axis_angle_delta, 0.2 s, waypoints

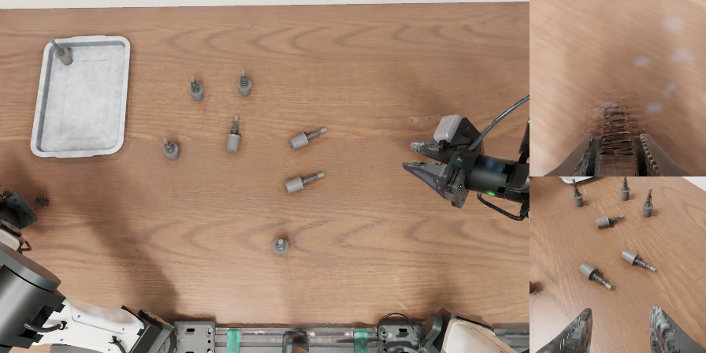R 286 -189 216, 42 77 -48, 87 -49 -2, 36. L 267 582 24, 59 36 -72, 51 -86 -1, 17. Camera 28 39 888, 32 2 -95, 0 -100 -2

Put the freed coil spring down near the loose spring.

right position: 0.1 0.5 -0.4; rotation: -0.48 0.47 0.74 2.1; gripper: 3.6
left position: -0.3 -0.2 -0.4; rotation: -0.65 0.37 0.67 1.5; gripper: 0.4
